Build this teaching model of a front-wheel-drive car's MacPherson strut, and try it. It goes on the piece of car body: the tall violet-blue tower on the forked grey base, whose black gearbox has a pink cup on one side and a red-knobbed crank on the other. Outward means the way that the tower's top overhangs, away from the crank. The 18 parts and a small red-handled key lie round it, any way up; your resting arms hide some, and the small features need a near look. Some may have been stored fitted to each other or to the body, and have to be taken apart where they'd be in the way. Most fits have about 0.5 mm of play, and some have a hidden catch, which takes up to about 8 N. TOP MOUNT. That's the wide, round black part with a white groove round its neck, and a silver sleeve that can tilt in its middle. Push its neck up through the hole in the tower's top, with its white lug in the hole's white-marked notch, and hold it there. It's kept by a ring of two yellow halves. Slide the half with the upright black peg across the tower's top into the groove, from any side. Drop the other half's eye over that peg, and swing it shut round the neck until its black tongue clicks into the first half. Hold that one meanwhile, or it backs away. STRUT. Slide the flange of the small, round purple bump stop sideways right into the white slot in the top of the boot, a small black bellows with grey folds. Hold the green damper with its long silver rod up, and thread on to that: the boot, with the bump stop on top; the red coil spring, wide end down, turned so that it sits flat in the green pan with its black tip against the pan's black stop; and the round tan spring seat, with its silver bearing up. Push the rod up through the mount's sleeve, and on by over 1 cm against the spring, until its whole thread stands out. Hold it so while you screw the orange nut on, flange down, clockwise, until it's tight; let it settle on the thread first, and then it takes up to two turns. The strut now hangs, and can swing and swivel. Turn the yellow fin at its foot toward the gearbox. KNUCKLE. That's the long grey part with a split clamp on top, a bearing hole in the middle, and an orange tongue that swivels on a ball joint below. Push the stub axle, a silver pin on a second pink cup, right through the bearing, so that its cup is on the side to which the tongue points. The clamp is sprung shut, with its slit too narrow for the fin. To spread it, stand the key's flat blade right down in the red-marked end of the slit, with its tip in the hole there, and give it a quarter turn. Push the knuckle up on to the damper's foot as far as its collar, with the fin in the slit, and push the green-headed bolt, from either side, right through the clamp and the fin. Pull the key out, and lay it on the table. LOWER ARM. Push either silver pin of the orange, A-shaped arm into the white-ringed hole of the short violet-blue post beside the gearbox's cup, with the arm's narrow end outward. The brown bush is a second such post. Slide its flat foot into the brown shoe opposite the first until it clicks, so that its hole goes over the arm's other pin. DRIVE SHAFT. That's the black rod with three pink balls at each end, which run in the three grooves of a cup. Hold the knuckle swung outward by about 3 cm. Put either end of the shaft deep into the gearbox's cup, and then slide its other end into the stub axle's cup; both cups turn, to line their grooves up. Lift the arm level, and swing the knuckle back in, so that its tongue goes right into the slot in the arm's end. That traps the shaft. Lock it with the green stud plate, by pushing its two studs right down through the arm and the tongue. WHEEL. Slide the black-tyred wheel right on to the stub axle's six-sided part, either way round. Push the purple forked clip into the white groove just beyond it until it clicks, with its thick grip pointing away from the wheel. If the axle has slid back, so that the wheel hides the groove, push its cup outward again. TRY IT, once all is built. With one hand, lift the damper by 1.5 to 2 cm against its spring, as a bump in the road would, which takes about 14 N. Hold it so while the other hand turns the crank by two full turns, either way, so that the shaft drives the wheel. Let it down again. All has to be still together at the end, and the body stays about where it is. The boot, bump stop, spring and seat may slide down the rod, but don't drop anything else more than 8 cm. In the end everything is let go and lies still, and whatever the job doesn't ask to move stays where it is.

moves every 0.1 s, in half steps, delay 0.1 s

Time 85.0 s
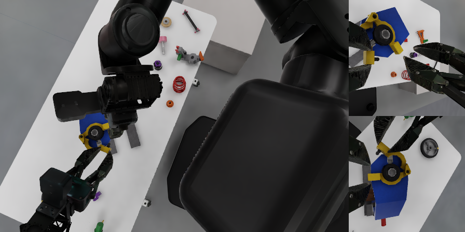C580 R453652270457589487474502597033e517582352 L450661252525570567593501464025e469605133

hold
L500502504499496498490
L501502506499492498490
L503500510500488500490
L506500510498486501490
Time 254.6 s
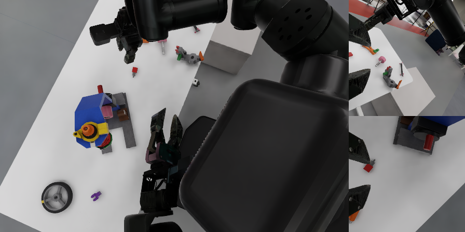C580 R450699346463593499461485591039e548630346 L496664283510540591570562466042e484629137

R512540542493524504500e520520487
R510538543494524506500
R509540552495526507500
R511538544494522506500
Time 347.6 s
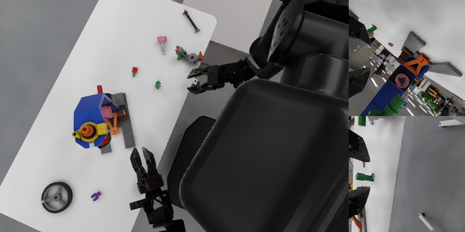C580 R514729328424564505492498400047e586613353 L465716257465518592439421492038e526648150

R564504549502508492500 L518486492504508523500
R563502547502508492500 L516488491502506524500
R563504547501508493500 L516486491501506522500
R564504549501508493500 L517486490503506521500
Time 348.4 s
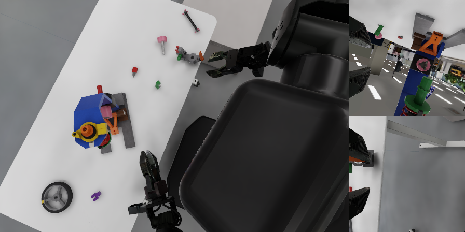C580 R534731348433572515478499403051e589606355 L473709254471502596470405492038e525646146

R462494546500510496506 L520486491503508526500
R455496539502508495500 L524478489503508535500
R463492523 L524478489503508535500
R483494510 L525478488505510534500
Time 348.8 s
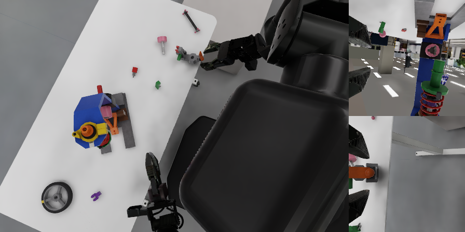C580 R528730357437575519472501404058e588602357 L477705252477493597491401491038e524645144

L516482491505510534500
L506482494503508535500
L488484502504508537500
L476486506504510537500
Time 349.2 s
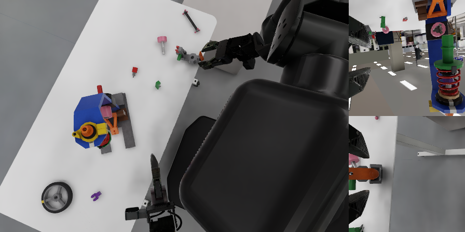C580 R527730358436575520472501404058e587602357 L481701250487485598516402487038e523645144

L463492511503508530505
L462494514504504523505
L468496513503502519500
L474496510503502514500
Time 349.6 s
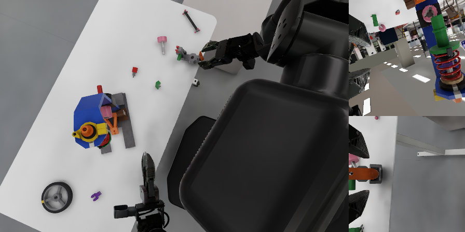C580 R526730358437575520472501404058e587602357 L475699252496481598535408483041e517647147

L482498508500502509500
L485498506499502507500
L487498505502502508500
L484498504503502510500
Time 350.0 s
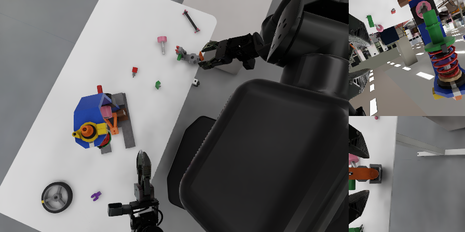C580 R527730358437575520472501404058e587602357 L472699253499480598541411482042e514648150

L483498507500502509500
L483498507500500509500
L490498503
hold
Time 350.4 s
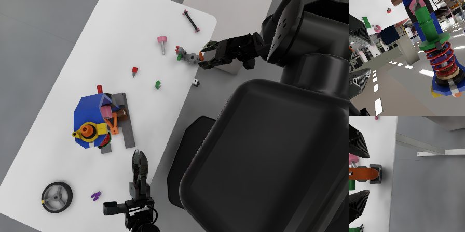C580 R527730358437575520472501404058e587602357 L469699254501479598546413481042e511649152

hold
hold
R490510503
R482522508
R482516505
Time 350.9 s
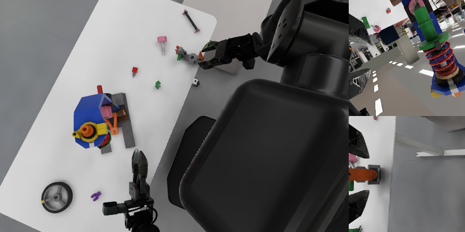C580 R526732358437575520472501404058e587603357 L469699254501479598546413481042e511649152

R481514503500502500500
R483518503
R477514504
R484512504
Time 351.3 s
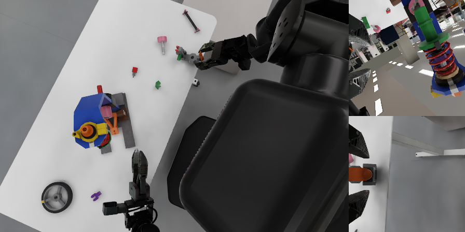C580 R523735359438576520471501404058e586606356 L469699254501479598546414481042e511649152

R486510503
R489510501
R488508502
R486510503
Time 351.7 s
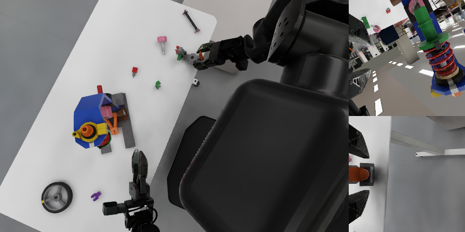C580 R521737360438576520471501404058e585608356 L469699254501479598546414481042e511649152

R488508502
R491504500
R496502500
R496500500498500501460
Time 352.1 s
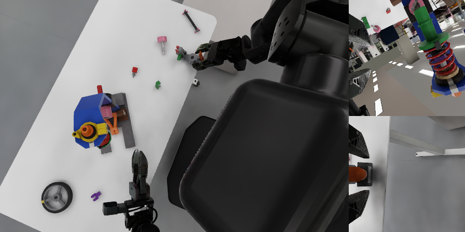C580 R520738360438576520471501404058e585609355 L469699254501479598546413481042e511649152

R496500500498500501460
R498500501501500502460
R498500501501500502460
R500500500500500500460
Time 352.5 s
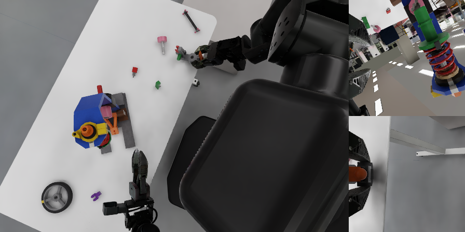C580 R520738360437575520471501404042e585610355 L469699254501479598546413481042e511649152

R500500500500500500460
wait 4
R500484500
R500468500
R490450483493496504490
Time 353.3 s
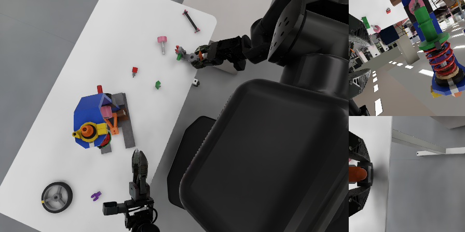C580 R520737360437575520471501404042e585608356 L469699254501479598546413481042e511649152

R479442462485492506490
R471454448478490510490
R466470443477490513490
R471480452481492511490
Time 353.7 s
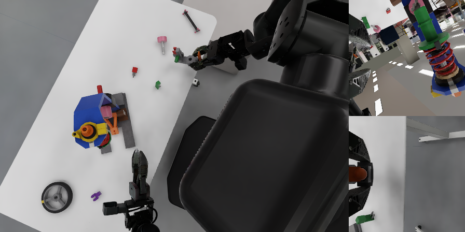C580 R516728351433574507477488404042e586601358 L469699254501479598546413481042e511649152

R470482450481492511490
R463478443477492513490
R466480448479492512490
R466480448481492511490
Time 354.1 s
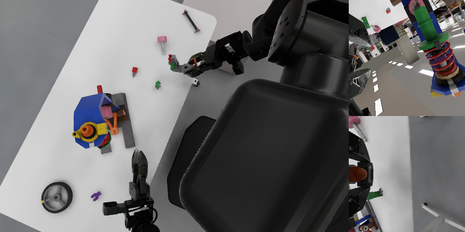C580 R510724339428568491484471406042e586602358 L469699254501479598546413481042e511649152

R465480442479492512490
R467482445479492512490
R468482447479492512490
R467480445479492512490
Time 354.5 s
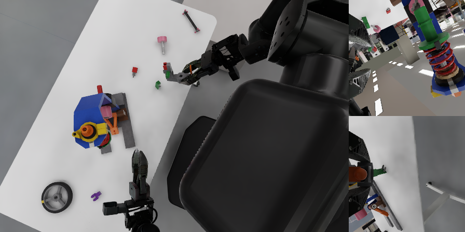C580 R505720328424560477493456410042e585605357 L469699254501479598546413481042e511649152

R469482449481492511490
R469484449481492511490
R466482443477490513490
R468482447479490512490
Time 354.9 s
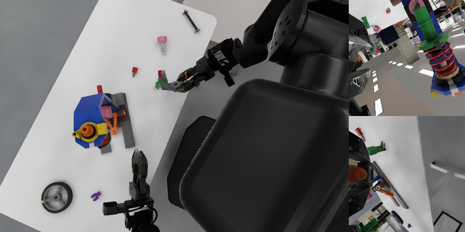C580 R499717316421549463502443418042e584609356 L469699254501479598546413481042e511649152

R467484449481492511490
R466480443479492512490
R470482446481492511490
R469482449481492511490
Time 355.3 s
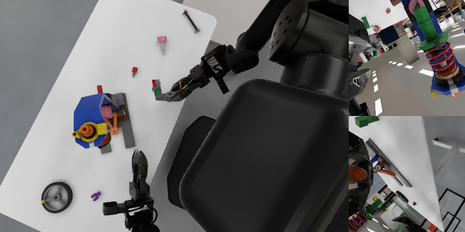C580 R493713304421537451512431428042e581616354 L469699254501479598546413481042e511649152

R466480443476490511490
R468482447479492512490
R467482449481492511490
R468480442477490513490
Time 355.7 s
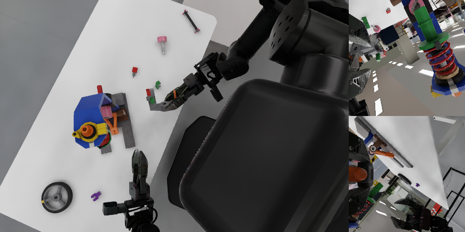C580 R488710293422523441522423441042e578623350 L469699254501479598546413481042e511649152

R466480448479492512490
R467484445480492509490
R465480442477490513490
R466480448479492512490
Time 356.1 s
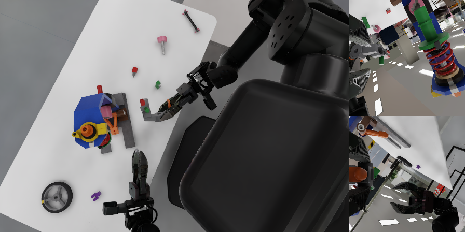C580 R483706282425507434532416456042e573630346 L469699254501479598546413481042e511649152

R469484453483492510490
R474484457484492509490
R476484461486494508490
R480488468488496507490
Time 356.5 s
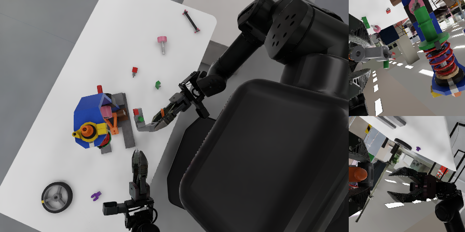C580 R478703272429493429540414469042e568637340 L469699254501479598546413481042e511649152

R485492476491498505490
R486492483493498504490
R490492485493496504490
R488492486493496504490
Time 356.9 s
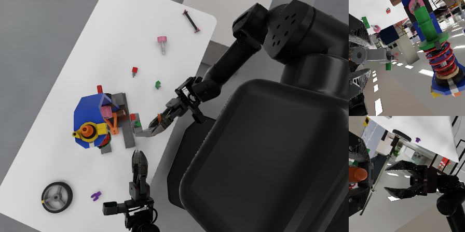C580 R476701268431487428543413475042e565641336 L469699254501479598546413481042e511649152

R489494488495498503490
R490494487495498503490
R490494487495498503490
R491494489
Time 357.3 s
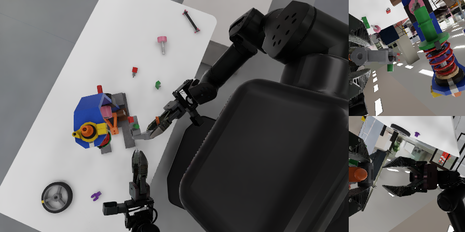C580 R474700265433483428545413479042e563643334 L469699254501479598546413481042e511649152

R494494494
R496496497
R497496499
R497498499
R497498499
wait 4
L498498513501502497500
L497496523
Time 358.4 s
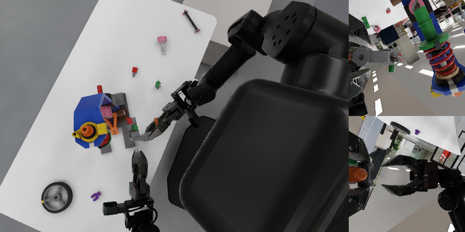C580 R473700264433482428545413480042e562643333 L469699255502479598546413481042e511649152

L494494531500502500500
L495494532
L496492530500504500500
L499494519
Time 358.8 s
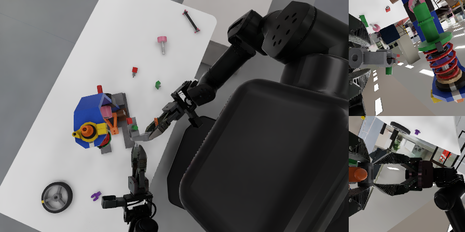C580 R473700264433482428545413480042e562643333 L468698260503479598545413480042e510650155

L497496515
L500498516
L501496518
L502496515
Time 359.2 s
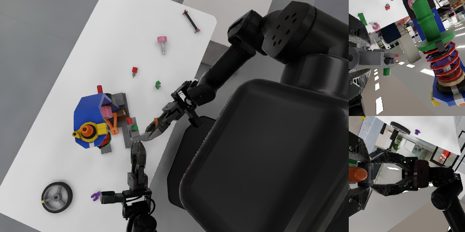C580 R473700264433482428545413480042e562643333 L468697263503479598545413480042e509651156

L502496515
L501496513
L500498509
L500500504
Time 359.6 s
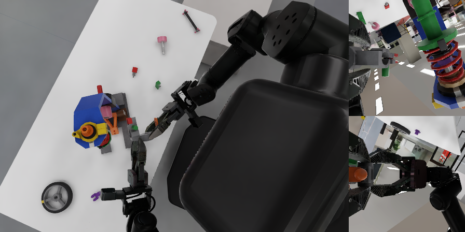C580 R473700264433482428545413480042e562643333 L468697266503479598545413480042e509651157

L501500502500500500460
L500500500500500500460
L500500500500500500466
L500500500500500500473
